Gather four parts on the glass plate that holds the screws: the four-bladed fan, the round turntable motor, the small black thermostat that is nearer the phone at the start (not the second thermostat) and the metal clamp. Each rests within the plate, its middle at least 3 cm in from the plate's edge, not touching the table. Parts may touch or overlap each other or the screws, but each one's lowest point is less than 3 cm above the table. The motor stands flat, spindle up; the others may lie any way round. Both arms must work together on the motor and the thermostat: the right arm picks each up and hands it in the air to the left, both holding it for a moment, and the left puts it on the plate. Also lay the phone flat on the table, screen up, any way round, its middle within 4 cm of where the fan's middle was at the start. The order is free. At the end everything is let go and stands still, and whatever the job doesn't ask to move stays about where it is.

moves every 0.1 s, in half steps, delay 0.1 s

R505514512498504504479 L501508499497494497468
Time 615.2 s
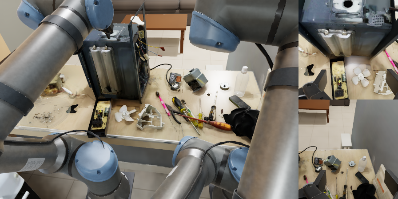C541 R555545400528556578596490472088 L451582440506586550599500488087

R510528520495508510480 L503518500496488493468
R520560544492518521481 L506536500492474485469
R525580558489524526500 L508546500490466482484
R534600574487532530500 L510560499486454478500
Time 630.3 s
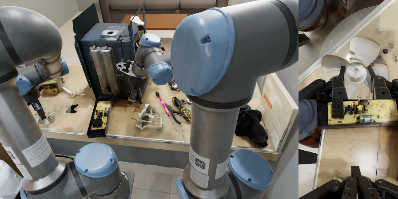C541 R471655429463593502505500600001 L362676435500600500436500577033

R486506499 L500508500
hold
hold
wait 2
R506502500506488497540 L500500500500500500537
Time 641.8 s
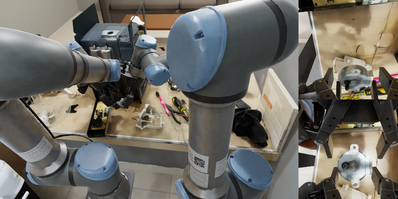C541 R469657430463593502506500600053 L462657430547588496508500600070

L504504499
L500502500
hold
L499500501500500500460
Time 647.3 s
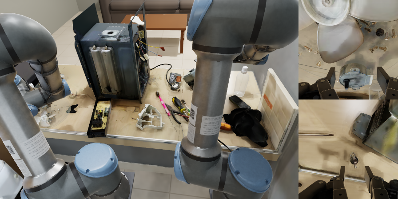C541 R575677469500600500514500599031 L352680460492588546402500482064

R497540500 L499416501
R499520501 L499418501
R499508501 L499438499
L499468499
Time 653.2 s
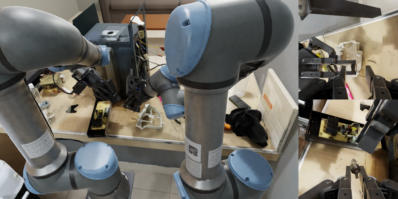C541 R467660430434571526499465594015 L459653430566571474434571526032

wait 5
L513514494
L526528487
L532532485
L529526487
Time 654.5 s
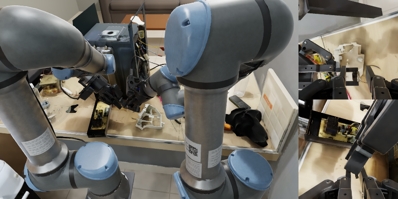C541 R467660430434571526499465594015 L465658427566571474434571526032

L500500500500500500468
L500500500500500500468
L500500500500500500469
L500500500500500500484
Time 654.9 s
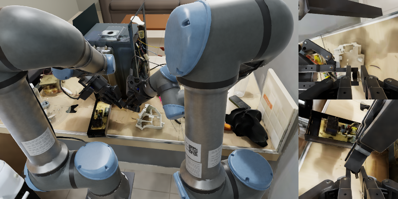C541 R467660430434571526499465594015 L465658427566570474434571526014

L500500500500500500489
L500500500500500500489
L500500500500500500489
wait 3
R500498500500500500540
R500498500500500500540
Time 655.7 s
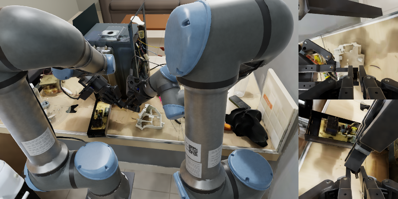C541 R467660430434571526499465594015 L465658427566570474434571526011

R517486495501498499540
R533474492501498499534
R578470494506486486523 L484490503500498503490
R609478499513476475511 L468482507
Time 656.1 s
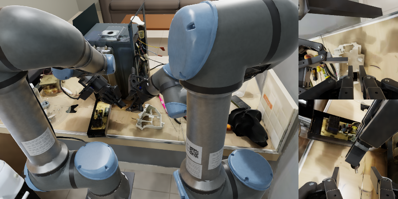C541 R471657429435571525497464593056 L465658427566571474434571526011

R640492509519462464500 L428484516498488510490
R642502515519458461500 L401492519498480515490
R646510519518452460500 L373504520497470521490
R646510519515452460500 L364510520496468522490
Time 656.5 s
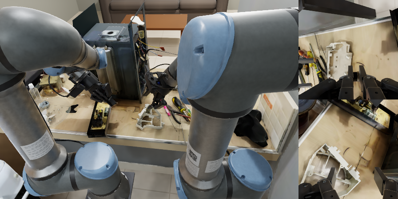C541 R495656430446582519467459585061 L451656430563575479427566519011

R649512519512448462500 L360514521497464521490
R648512518510448464500 L360512521497462521490
R648512518509446465500 L360508518500462521490
R646514519506446465500 L359506519500462521490
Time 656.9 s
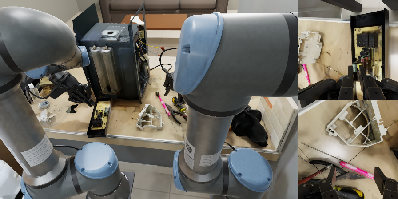C541 R522659433462592510433465565061 L426659433555583491417556500011

R646514519502444466500 L360504518505462520490
R648514518499442469500 L359502519506462519490
R648512518496442469500 L359502519508462517490
R648512518495442470500 L359502522508462517490
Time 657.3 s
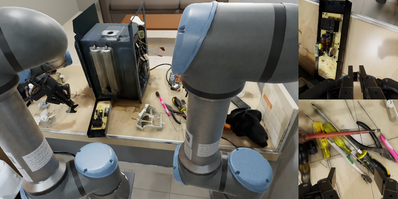C541 R548661437480598501408481535061 L400659437545589505413545480011

R646512516492442473500 L360510524506462513490
R648512515489442475500 L361514528504462510490
R646514516486442475500 L362522532501464504490
R648514518483442475500 L365526535500464503490
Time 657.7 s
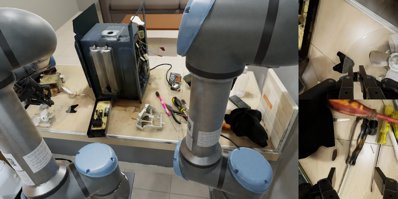C541 R575664440499600492400499499061 L374662441535592518417539461011

R641516516481446479500 L369538537499466501490
R634520514481450482500 L373548538497466500490
R599526508486466488500 L403560530497474500490
R569528505492480494500 L431566522497482500490
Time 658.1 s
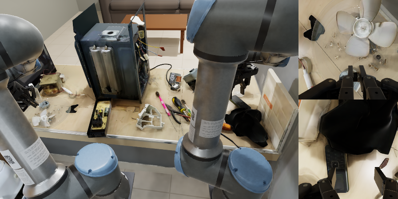C541 R600667442516597483407509465061 L351669448529593524427538443011

R531518502497494497500 L468556510497492500490
R514508501 L486542505
L500520500
L500510500
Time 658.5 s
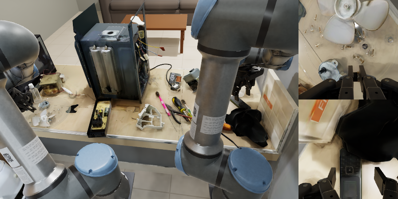C541 R606670443519596482409511460061 L344678450528593524430537439011

hold
hold
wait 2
R505512503500508503500 L500500500500500500514
R511526506501516504500 L500500500500500500511
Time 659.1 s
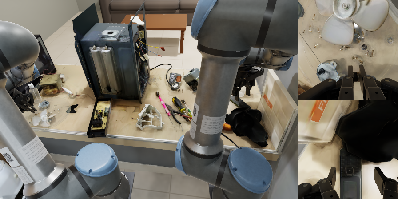C541 R606671443519596482409511460061 L344679450528593524430537439011

R514550506501516504500 L496484496500500500511
R511562506500510503500 L492468491
R504556502 L509446498505498509500
R501540501 L528438507508496517500
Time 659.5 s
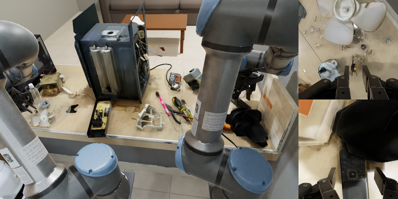C541 R608679444516597481406509467061 L344676449528593524430537439022

R500520500 L568446531512492532500
R500508500 L590458546513492539500
L598474573510496544500
L586480590506502543500
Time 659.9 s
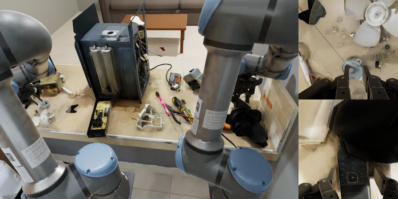C541 R608683444515597480406508468061 L356667455508594532426527438022

L582494604501502540500
L584500599498500537500
L582512585496496528500
L577520571494496524500
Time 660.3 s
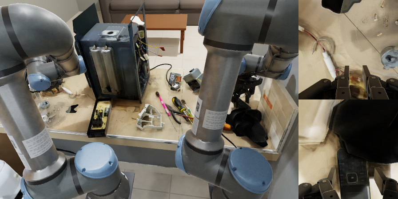C541 R608683444515597480406508468061 L371666473484593532422508438022

L550532541496496514500
L527538521500498508500
L505528503
L504512502
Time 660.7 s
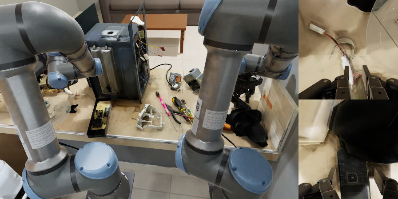C541 R608683444515597480406508468061 L379671481475592531423500436022

hold
hold
L502516496499500499494
L502530496500500500494
L502546496500500500494
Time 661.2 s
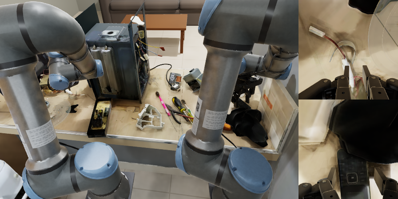C541 R608683444515597480406508468061 L380673481475592530423500437019

L500552497
L500546497
L501536499
L500518500
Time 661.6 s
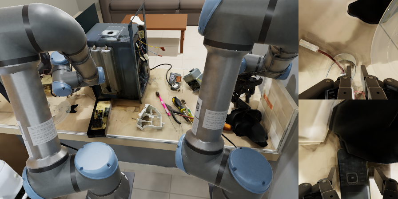C541 R608683444515597480406508468061 L380682480475592530423500436016

L500508500
hold
hold
hold
R500502500500500500460 L500500500500500500484
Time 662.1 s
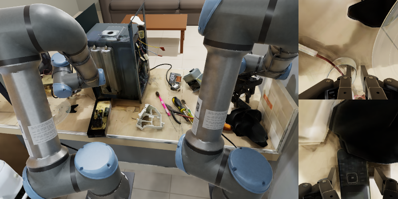C541 R608683444515597480406508468061 L380683480475592530423500436016

R500502500500500500460 L500500500500500500484
R500502500500500500460 L500500500500500500485
R500502500500500500460
R500502500500500500460
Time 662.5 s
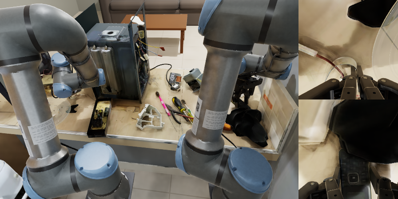C541 R608683444515597480406508468048 L380683480475592530423500436003

R500502500500500500460
R488498505507500502490 L509500484
R478494512515500505490 L520500469
R467490517524498508490 L532498449
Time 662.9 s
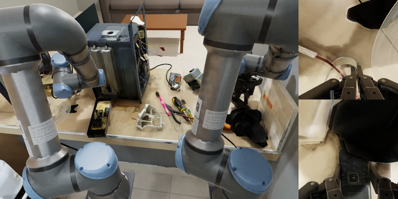C541 R607683444515597483406509468048 L381683479475592530423500436003

R464488519526498509490 L537498443
R468468515514500504490 L536490444
R474448510500500500490 L531482454
R483426505485500495490 L517456477
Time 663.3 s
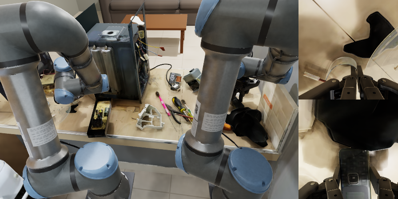C541 R601679447511599494405508469048 L387682469475592530423500436003

R487420501481500493490 L508438490
R493428501481500493490 L500432503
R494438500483500493490 L500438503
R496466501490500495490 L500464503
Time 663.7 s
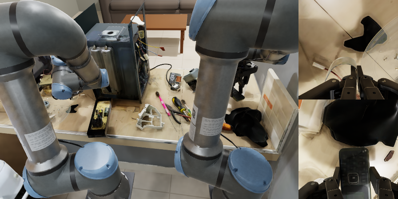C541 R599666447514598483406508468048 L389673466475592530423500437003

R499482501 L500482503
hold
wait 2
R482496498500492506490 L490500495
R464496492500482508490 L484500488
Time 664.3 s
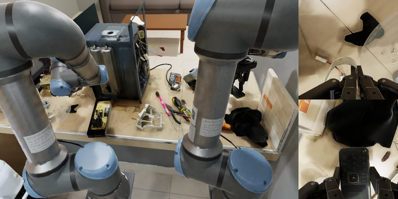C541 R598663447515597480406508468048 L389669466475592530423500436003

R424494485496464517490 L467500476
R401494476496454522490 L458502468
R377490471497444527490 L443502457
R369488467501442526490 L436502450
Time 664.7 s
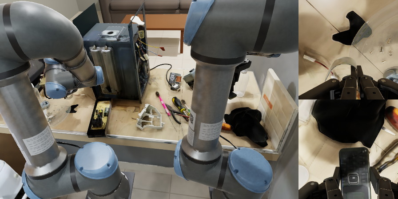C541 R584662444509598481415497447048 L382669462475592530423500436003

R363484467507440520490 L439504453
R363482467512440516490 L447504459
R366478467519442510490 L463522471
R366474467522444507490 L471538477
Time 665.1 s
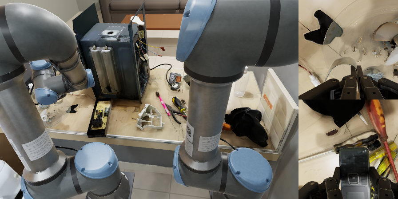C541 R560659438503599488442492419048 L372670454475592531423500436003

R366470467528448499490 L486546488
R367470469530450495490 L493542493
R367468469535452488490 L500534497
R370468469535454485490 L500528497
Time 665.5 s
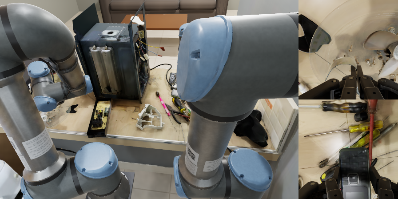C541 R535653432505600507472508404048 L369677452475592531423500436003

R367472474532454479490 L500516497
R365478479528454477490 L500508497
R362492490520452477490
R360500499514452477490
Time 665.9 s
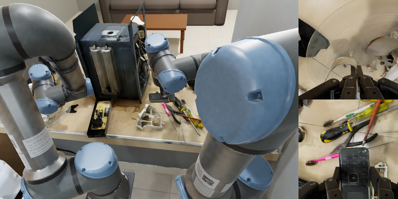C541 R511649428511595529504529404048 L369680452475592531423500436003

R363520518501450477490
R367534528491450478490
R379556542480452483490
R384570545474454486490
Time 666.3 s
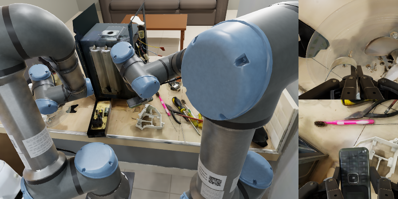C541 R486652431514593533537526411048 L369680452475592530423500436003

R401592546475460490490
R411606539476464492490
R446608524486478496490
R471598513493488498490
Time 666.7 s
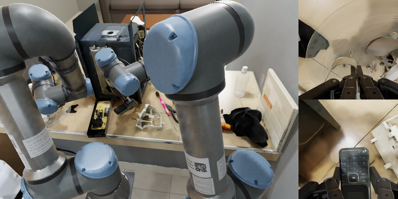C541 R468669439513597523559510420048 L369680452475592530423500436003

R493572501
R496552498
R500524497
R500512497
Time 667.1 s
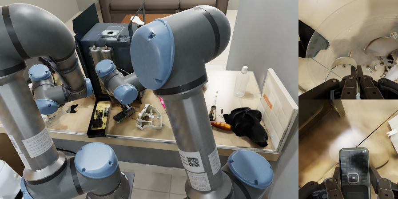C541 R466681440513597522562509422048 L369680452475592530423500436003

R500504497
hold
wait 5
R500500500499500499514 L500500500500500500514
R500500500499500499512 L500498500500500500513
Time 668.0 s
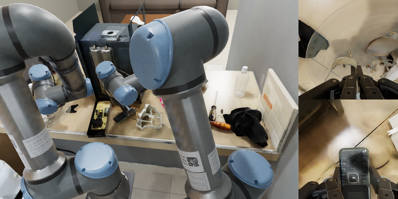C541 R466682440513597521562509422048 L369680452475592530423500436003

R499484499500500500512 L503482497500500500513
R497468497501500501506 L506464495
R496436496 L493430498495500494500
R495416494 L480414502489500491500
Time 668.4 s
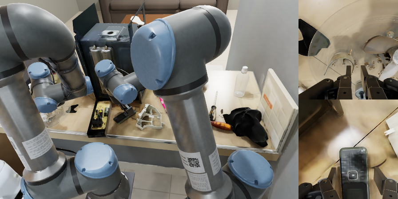C541 R466679439513597521562508422060 L370676451476592529423500436016

R492400494 L447398516478500482500
R492402494 L425404524470500476500
R495422497 L413408532467498473500
R497442500 L421418528469500474500
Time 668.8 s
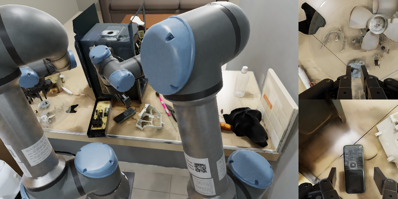C541 R465663438513597521562509422060 L360660453488598515423500436016

R500470500 L441438521477500480500
R499484501 L455452516484500485500
R499496501 L481478509492500494500
R499496501 L491488505
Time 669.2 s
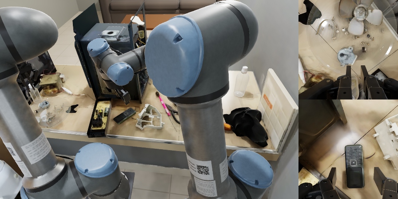C541 R465658438513597521562509422060 L350649457500600500423500436016

hold
hold
hold
hold
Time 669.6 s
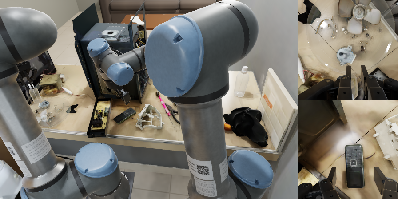C541 R465658438513597521562509422060 L349649457500600499423500436016

hold
hold
hold
hold
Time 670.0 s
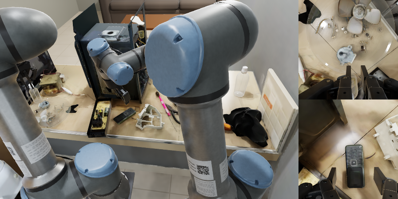C541 R465657438513597521562509422060 L349648457500600499423500436016

hold
hold
hold
hold
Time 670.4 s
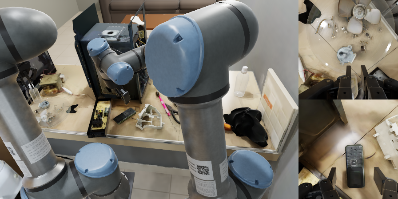C541 R465657438513597521562509422060 L349648457500600500423500436016

hold
hold
hold
hold
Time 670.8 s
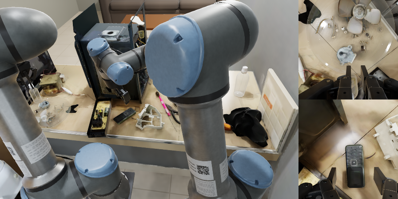C541 R465657438513597521562509422060 L349648457500600500423500436016

done
